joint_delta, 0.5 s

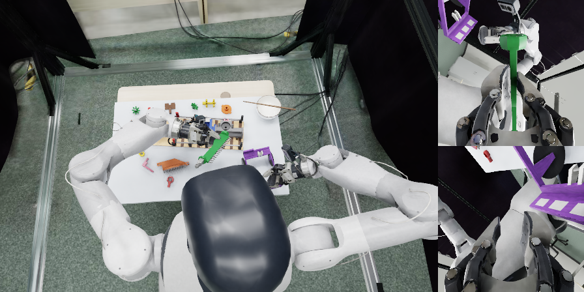R joints 72 -31 -108 -125 89 4 46, 245 -183 173, -4 82 -57, -55 -49 -67, 27. L joints 14 -55 15 -75 -99 6 -67, 391 -4 241, -28 -96 -7, 57 -22 79, 8. Camera 9 16 1235, 33 -2 -94, -5 -100 0

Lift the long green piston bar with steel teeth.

R511549508503359354490501 L500500500500500500500492
